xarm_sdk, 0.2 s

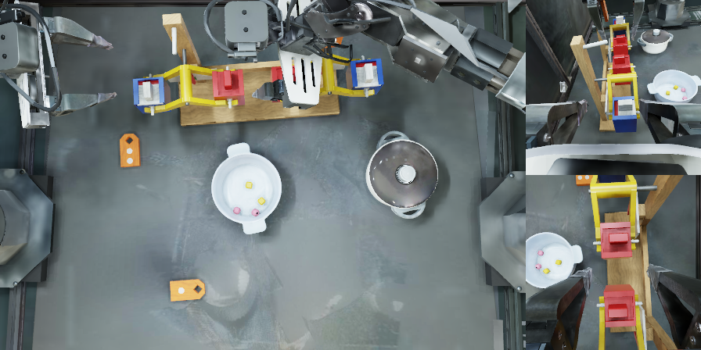R 222 9 201, -5 57 -82, 100 7 -1, 58. L 212 215 232, 14 -83 -53, -99 -9 -12, 59. Camera -2 -9 857, 12 1 -99, 1 -100 -1
right.set_servo_cartesian([221.5, 8.7, 201.4, -179.4, -35.2, 93.9])
right.set_gripper_position(831)
left.set_servo_cartesian([212.1, 214.9, 231.7, -167.4, -56.9, -95.5])
left.set_gripper_position(840)

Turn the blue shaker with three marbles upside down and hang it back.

right.set_servo_cartesian([220.1, 15.2, 209.5, -180.3, -36.1, 94.2])
right.set_gripper_position(850)
left.set_servo_cartesian([203.9, 223.9, 206.6, -174.6, -59.3, -89.9])
left.set_gripper_position(848)
